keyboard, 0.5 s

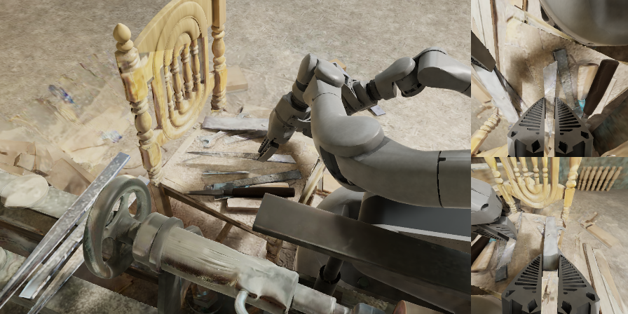R 198 905 894, -69 69 20, 28 0 96, 40. L 79 922 782, -34 94 7, -13 3 -99, 23. Camera 981, 0 77 64, 100 0 0

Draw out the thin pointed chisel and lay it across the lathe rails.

R> x40 L> a17 r102 s51 k1 q17 j1 x23
